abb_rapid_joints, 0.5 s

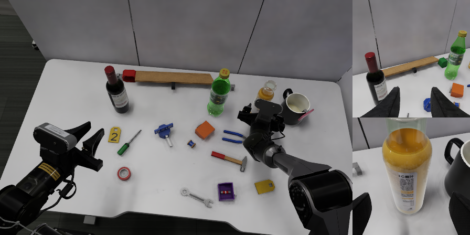R joints 21 115 -56 62 -34 -40, 479 -238 113, 84 -20 -51, -23 -97 0, 77. L joints -22 37 -36 2 21 -2, 243 217 343, 88 -33 -33, -35 -94 0, 32. Camera -4 -7 938, 46 5 -89, 12 -99 0
T_ROB_R: MoveAbsJ [21.5,115.3,-55.8,61.8,-34.5,-39.8], vmax, fine, tool0;
T_ROB_R: g_MoveTo 77.3;
T_ROB_L: MoveAbsJ [-22.4,37.2,-35.5,2.1,21.2,-2.0], vmax, fine, tool0;
T_ROB_L: g_MoveTo 31.6;

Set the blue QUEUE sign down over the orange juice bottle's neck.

T_ROB_R: MoveAbsJ [22.7,113.8,-54.5,63.6,-35.0,-41.5], vmax, fine, tool0;
T_ROB_R: g_MoveTo 77.6;
T_ROB_L: g_MoveTo 32.4;
